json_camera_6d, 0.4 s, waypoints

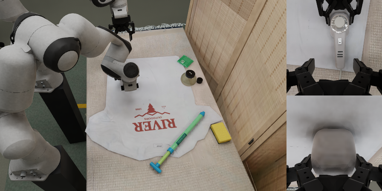R -103 -108 1261, -15 1 99, -98 16 -15, 72. L -111 -311 1197, 6 74 67, -98 17 -9, 70. Camera 995, 1 -60 -80
{"right": {"position": [-0.103, -0.108, 1.261], "rotation": [0.159, 0.987, 0.016, -0.975, 0.160, -0.151], "gripper": 0.072}, "left": {"position": [-0.111, -0.311, 1.197], "rotation": [0.181, 0.655, -0.733, -0.981, 0.170, -0.091], "gripper": 0.070}}

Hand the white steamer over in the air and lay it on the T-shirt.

{"right": {"position": [-0.097, -0.104, 1.266], "rotation": [0.154, 0.988, 0.019, -0.979, 0.156, -0.129], "gripper": 0.032}, "left": {"position": [-0.119, -0.308, 1.207], "rotation": [0.195, 0.656, -0.729, -0.981, 0.147, -0.131], "gripper": 0.070}}
